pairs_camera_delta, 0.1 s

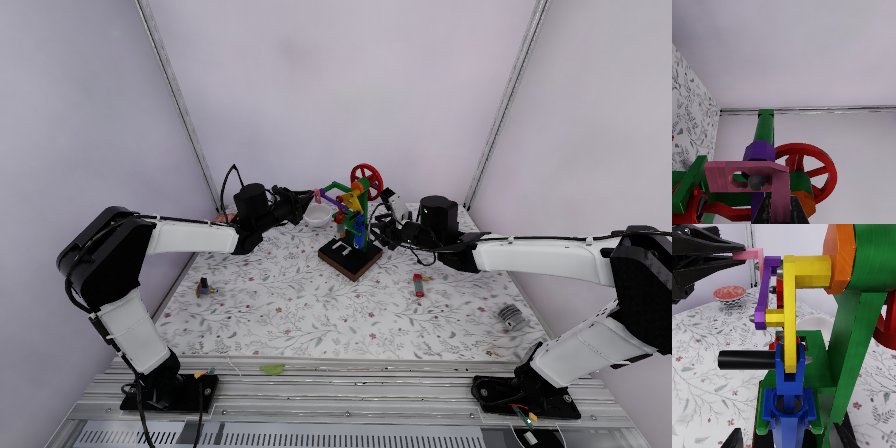R 106 -2 672, -70 -22 68, 68 -48 55, 46. L -78 -88 720, 68 -48 55, -3 -77 -63, 10. Camera 666, -2 -77 -64

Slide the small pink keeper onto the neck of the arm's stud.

R: position x=+0 y=+0 z=+0 grip=+1 | L: position x=+0 y=+0 z=+1 rotation rx=-0.1 ry=+0.2 rz=-0.2 grip=+41
